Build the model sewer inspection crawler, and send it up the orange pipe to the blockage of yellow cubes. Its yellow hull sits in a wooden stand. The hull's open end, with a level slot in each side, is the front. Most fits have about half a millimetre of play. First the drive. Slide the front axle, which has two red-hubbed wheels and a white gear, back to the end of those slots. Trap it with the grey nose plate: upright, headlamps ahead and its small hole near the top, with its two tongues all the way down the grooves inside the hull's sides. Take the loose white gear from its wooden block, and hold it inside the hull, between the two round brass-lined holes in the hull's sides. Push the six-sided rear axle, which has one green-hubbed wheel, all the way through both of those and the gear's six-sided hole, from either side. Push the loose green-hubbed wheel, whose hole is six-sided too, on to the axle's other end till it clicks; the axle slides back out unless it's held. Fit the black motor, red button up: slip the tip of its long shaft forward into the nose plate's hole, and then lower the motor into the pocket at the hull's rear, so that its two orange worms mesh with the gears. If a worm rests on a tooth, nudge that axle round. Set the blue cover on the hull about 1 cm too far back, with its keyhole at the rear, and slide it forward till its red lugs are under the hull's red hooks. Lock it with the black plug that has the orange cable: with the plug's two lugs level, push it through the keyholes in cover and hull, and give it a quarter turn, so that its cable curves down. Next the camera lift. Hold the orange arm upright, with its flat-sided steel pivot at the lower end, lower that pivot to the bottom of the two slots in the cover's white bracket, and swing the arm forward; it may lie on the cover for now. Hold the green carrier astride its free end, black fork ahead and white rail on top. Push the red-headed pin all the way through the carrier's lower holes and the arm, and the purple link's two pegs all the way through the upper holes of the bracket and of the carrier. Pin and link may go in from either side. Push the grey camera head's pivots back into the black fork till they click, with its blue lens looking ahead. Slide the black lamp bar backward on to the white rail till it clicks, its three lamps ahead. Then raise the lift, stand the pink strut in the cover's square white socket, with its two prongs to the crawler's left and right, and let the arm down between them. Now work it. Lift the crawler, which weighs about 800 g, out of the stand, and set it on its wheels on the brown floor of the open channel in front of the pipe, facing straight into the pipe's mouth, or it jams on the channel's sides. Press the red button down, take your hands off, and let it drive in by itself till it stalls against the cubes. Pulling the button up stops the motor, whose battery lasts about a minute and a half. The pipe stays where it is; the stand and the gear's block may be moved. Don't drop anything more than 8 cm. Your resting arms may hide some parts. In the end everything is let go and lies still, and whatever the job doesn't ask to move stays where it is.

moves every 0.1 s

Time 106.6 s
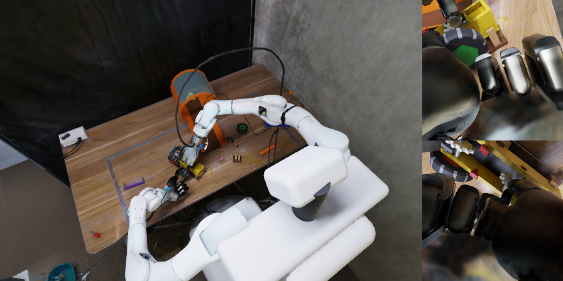C556 R476792407511599506573488568000e570697417 L467794392558500582528594481069e449725270

L503500503
L503500504
L503500504
L503500503
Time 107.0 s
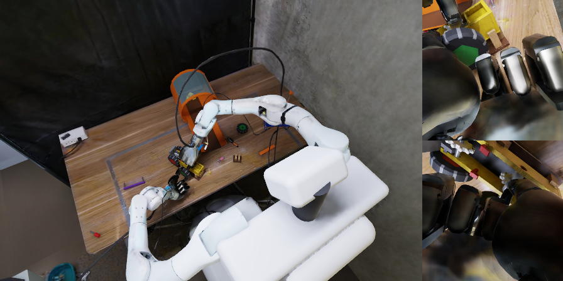C556 R476792407511599506573488568000e570697417 L468794394558500582528594481069e450726271

L503500503
L502500502
hold
hold
hold
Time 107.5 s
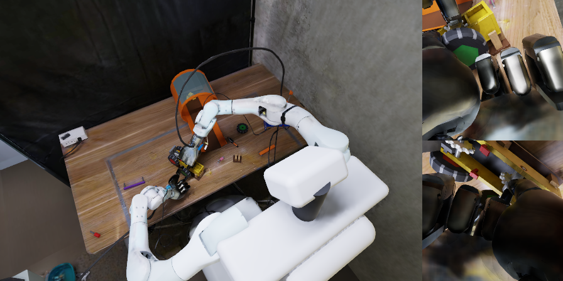C556 R476792407511599506573488568000e570697417 L468794394558500582528594481069e450726272

R500500500500500500514 L501500500500500500518
R500500500500500500511 L501500500500500500518
R500500500500500500506 L501500500500500499515
hold
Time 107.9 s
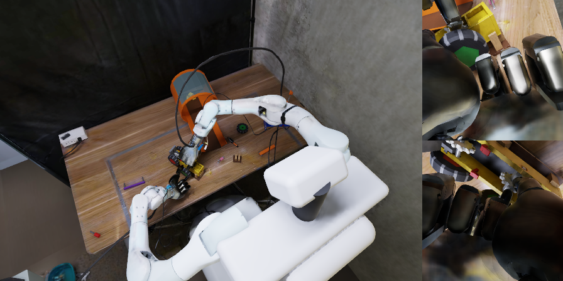C556 R476792407511599506573488567009e570697417 L469793394558499582528594481082e450726271

hold
hold
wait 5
R507485491 L491493488
R513471482 L483486476
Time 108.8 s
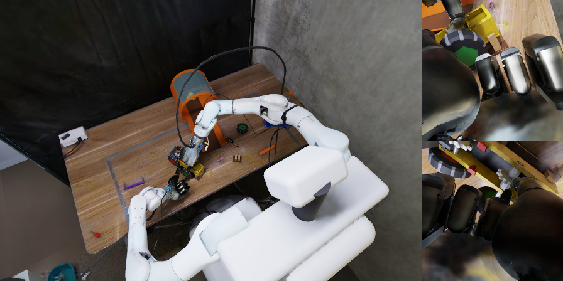C556 R478789404512599506573487567009e574697419 L467791392558498582529594481082e449724270

R522464491497509504540 L477484471
R530466507495518506540 L480485472
R540482525493525506540 L489492483
R540494531492527506540 L496499493
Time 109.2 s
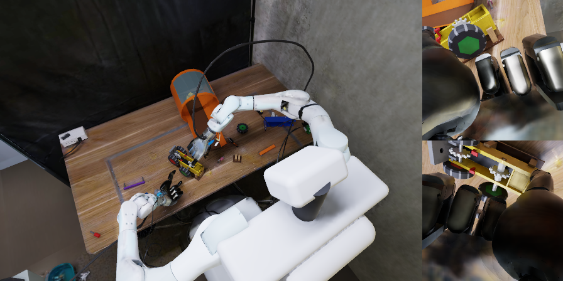C556 R489778408504600496588498547066e598698424 L460787384557499582529594481082e447716264

R541502534492529505532
R540503533491529505515 Le504507498
R540504532491528506500 Le505508498
R540505532491528506500
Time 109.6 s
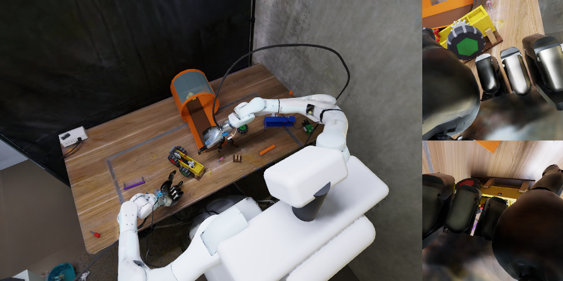C556 R503778421492599485599510509089e625701421 L461787383558499582529594481082e448717264

R540507531491528506500
R540508531492528505500
R541509531492528505500
R540509531491529506500e540495473
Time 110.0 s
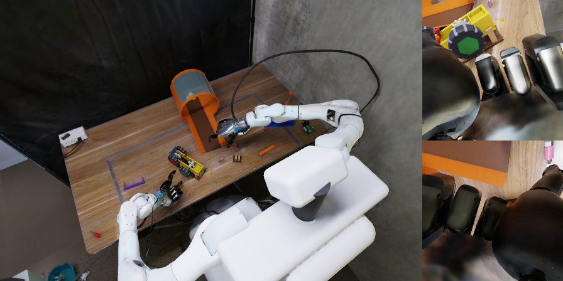C556 R517780434475595480593517468089e643699412 L460787383558499582529594481082e448717264

R540511531491529505500e534495475
R540512529491528505500
R540513528492527505500
R540513530492528505500
